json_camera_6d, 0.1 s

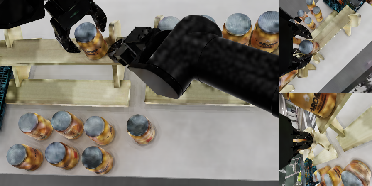R -62 -112 821, -42 -14 90, -62 77 -17, 0. L -129 -138 803, 19 36 92, 74 -67 11, 73. Camera 853, -19 -35 -92
{"right": {"position": [-0.062, -0.112, 0.821], "rotation": [0.666, 0.627, 0.403, -0.619, 0.767, -0.170], "gripper": 0.000}, "left": {"position": [-0.129, -0.138, 0.803], "rotation": [-0.648, -0.655, 0.388, 0.738, -0.666, 0.109], "gripper": 0.073}}

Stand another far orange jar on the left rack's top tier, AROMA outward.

{"right": {"position": [-0.059, -0.106, 0.825], "rotation": [0.675, 0.629, 0.386, -0.617, 0.768, -0.174], "gripper": 0.000}, "left": {"position": [-0.134, -0.147, 0.779], "rotation": [-0.648, -0.655, 0.390, 0.738, -0.665, 0.110], "gripper": 0.085}}
